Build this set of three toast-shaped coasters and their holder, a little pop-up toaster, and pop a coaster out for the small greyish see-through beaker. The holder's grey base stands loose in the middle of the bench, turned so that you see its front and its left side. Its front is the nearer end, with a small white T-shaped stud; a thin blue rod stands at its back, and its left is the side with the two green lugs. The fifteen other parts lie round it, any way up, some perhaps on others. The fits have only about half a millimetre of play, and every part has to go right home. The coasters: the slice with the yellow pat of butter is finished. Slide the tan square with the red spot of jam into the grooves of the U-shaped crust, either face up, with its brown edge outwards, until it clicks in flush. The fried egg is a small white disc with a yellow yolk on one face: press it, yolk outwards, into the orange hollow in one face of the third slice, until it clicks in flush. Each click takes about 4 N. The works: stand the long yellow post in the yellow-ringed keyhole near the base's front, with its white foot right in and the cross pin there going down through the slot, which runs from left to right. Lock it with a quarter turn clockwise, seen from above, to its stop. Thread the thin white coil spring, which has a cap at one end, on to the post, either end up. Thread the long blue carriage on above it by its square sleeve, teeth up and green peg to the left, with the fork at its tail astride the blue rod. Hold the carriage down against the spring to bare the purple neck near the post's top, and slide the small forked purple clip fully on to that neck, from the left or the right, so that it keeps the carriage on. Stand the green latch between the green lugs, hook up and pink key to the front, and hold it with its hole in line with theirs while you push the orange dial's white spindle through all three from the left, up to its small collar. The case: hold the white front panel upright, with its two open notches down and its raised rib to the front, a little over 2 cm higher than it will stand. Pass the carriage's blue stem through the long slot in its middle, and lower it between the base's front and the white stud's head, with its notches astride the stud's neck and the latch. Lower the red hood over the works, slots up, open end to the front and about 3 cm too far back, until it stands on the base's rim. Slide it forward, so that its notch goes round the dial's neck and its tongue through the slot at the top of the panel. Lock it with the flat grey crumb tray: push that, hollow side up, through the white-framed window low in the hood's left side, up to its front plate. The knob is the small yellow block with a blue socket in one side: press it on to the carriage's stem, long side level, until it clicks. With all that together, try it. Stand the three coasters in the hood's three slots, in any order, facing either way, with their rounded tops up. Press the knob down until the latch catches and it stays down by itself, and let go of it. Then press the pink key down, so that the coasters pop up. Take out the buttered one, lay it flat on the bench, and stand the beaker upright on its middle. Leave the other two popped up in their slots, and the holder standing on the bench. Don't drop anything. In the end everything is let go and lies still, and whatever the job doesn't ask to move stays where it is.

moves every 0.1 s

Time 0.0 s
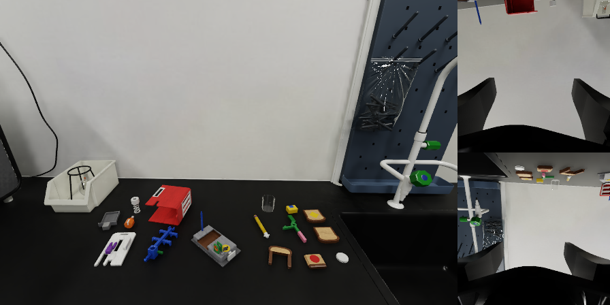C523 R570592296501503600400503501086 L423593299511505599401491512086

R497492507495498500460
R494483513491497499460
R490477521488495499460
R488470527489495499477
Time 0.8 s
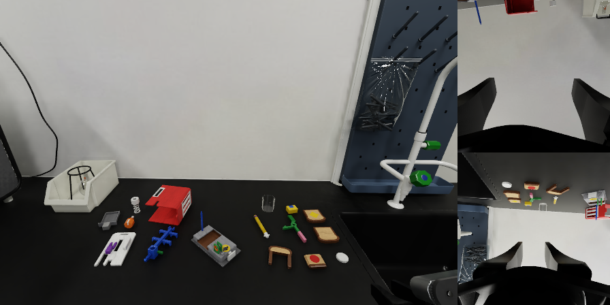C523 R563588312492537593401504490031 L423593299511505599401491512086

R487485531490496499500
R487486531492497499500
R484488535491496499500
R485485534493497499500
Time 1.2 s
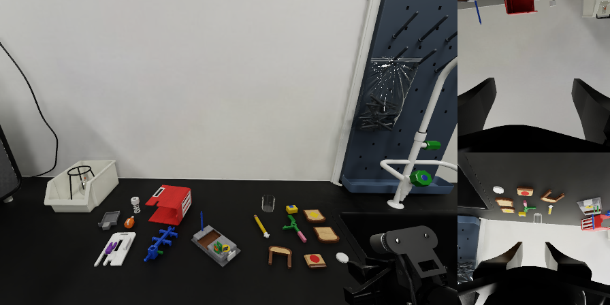C523 R559588321490549587401503486031 L423593299511505599401491512086

R484485536494497499500
R483487538494497500500
R483486540494497500500
R483486540495497499500
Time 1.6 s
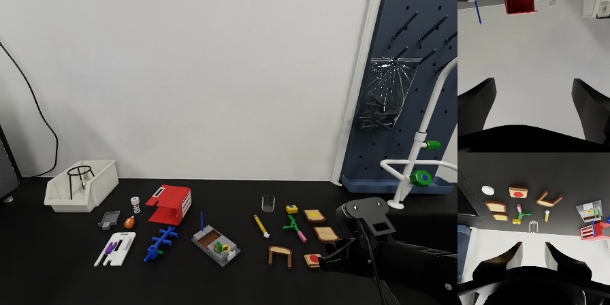C523 R553590335488561578401502483031 L423593299511505599401491512086

R482486540496497499500
R481486540496497500500
R487484527
R487484526500499500500
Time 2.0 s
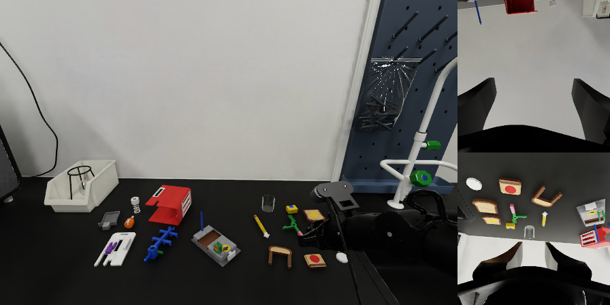C523 R549593347487568572402502480031 L423593299511505599401491512086

R485484530500499500500
R483484537499499500500
R489481526
R489481525501499500500
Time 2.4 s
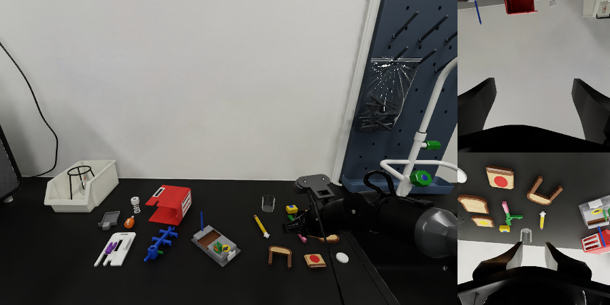C523 R544597358487572568402501479031 L423593299511505599401491512086

R487481528501499500500
R484481535501498501500
R484482536501498501500
R484482535502499501500
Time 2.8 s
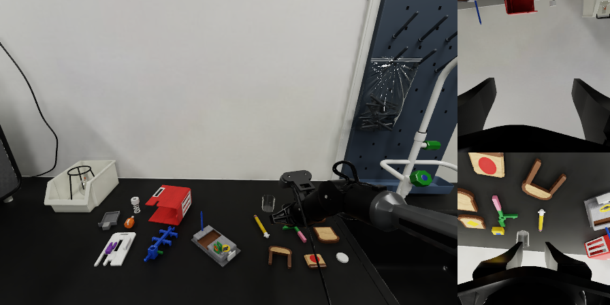C523 R539602370487576563402501479031 L423593299511505599401491512086

R484481532502499501500
R484481531502499501500
R484481532502499501500
R486478528503499501500
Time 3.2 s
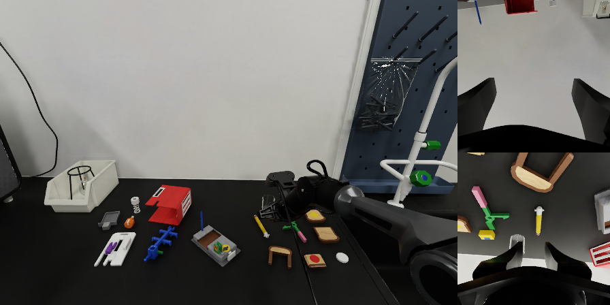C523 R534610382487580559403500478031 L423593299511505599401491512086

R487480526503500501500
R488480525504500501500
R490477522504500501500
R493475516505499500500
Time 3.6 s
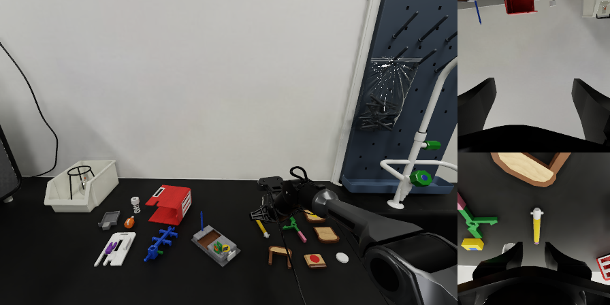C523 R530620391487582555402500478031 L423593299511505599401491512086

R495472510505499500500
R497468507506499501500
R497463506506500501500
R497459505507500501500
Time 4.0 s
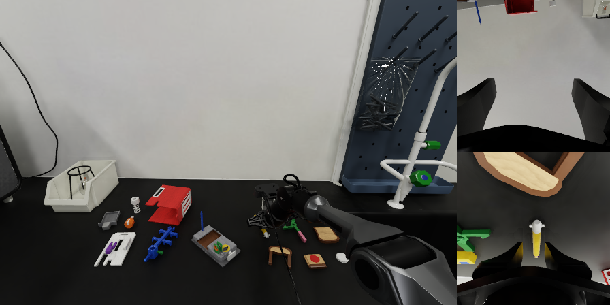C523 R529627392488584553403501477031 L423593299511505599401491512086

R497455505507500501500
R498454505507499501500
R498453505507499502500
R498454505507499502500
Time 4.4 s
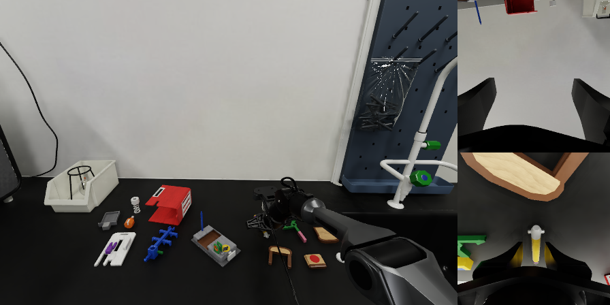C523 R529631393489585552403501478031 L423593299511505599401491512086

R497454505507499502500
R498451504508499501500
R498448503508499502500
R498448502507499502500
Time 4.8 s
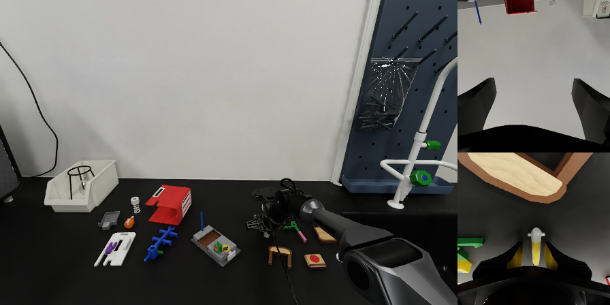C523 R529632394489585552403501478031 L423593299511505599401491512086

R498448502507499502500
R498448502508499502500
R498448502508499501500
R498449502507499501500
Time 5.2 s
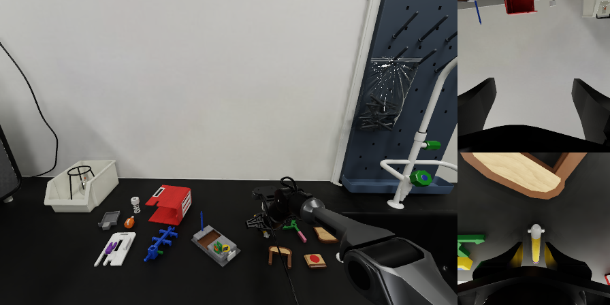C523 R528629394489584553403501478031 L423593299511505599401491512086

R498455502507499502500
R499467502506500501500
R499482501503500501500
R500495501
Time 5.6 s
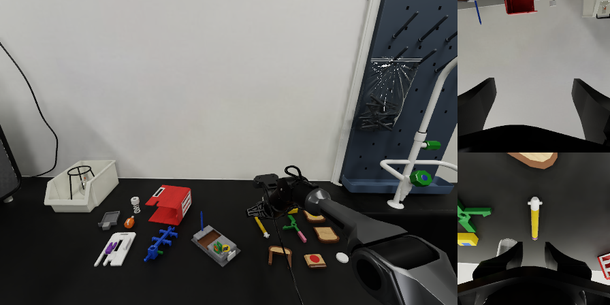C523 R528619395487581557403501477031 L423593299511505599401491512086

hold
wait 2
R498511500
R497518500
R497523501
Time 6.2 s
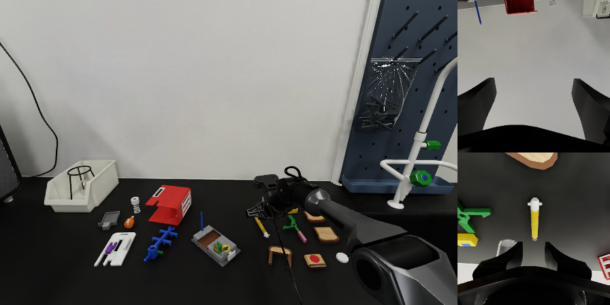C523 R528620395487581557403501477031 L423593299511505599401491512086

R498520501
R499519501
R500518501
R500518501
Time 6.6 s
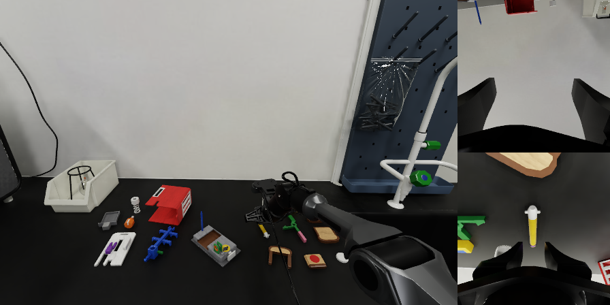C523 R527624394487581557403501477031 L423593299511505599401491512086

R500516501
R500516501
R500515501
R501516500
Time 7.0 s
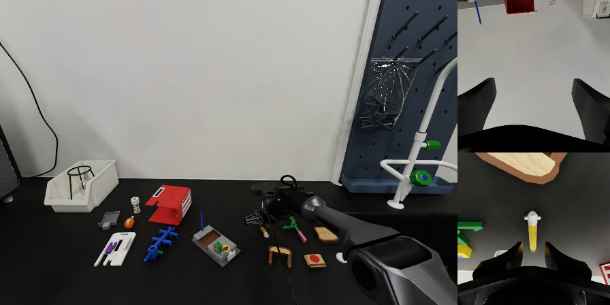C523 R527627395487581557403501477031 L423593299511505599401491512086

R501517500
R501514500
R500511500
R500509500
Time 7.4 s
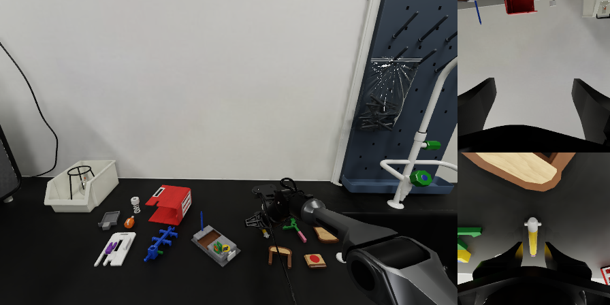C523 R527629395487581557403501477031 L423593299511505599401491512086

R500508500
R500508500
R500508500
R501507500
R501505500
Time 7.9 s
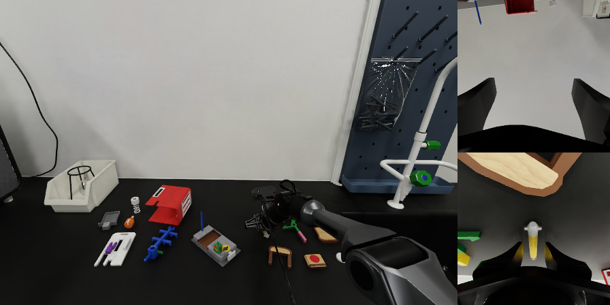C523 R527630394487581557403501477031 L423593299511505599401491512086

hold
hold
hold
R500499500500500500470
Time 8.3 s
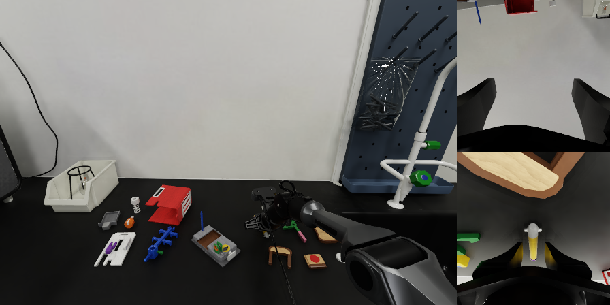C523 R527631394487581557403501477023 L423593299511505599401491512086

R500499500500500500470
R500499500500500500484
R500499500500500500490
R500500500500500499490
R500500500500500499490
